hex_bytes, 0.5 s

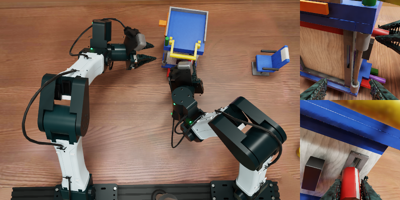R 135 774 388, 21 12 97, 91 -37 -16, 17. L 7 764 434, 95 28 16, 17 -1 -99, 42. Camera 899, 0 95 33, 100 0 0

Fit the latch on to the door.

8008008008068007FCF927FD7FE7FF7FB81380B871
